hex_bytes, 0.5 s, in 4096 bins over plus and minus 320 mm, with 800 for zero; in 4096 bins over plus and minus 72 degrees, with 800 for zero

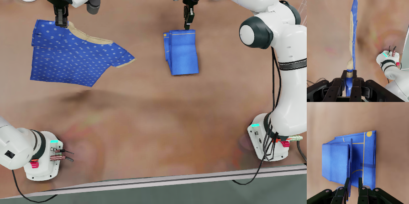R 164 1129 718, -5 80 -60, -9 59 80, 20. L -265 630 420, -27 96 -3, 8 -1 -100, 11. Camera 1202, -1 96 27, 100 1 0

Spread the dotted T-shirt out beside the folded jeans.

81679571E7D981E7F18D38028017FD800800800FFF
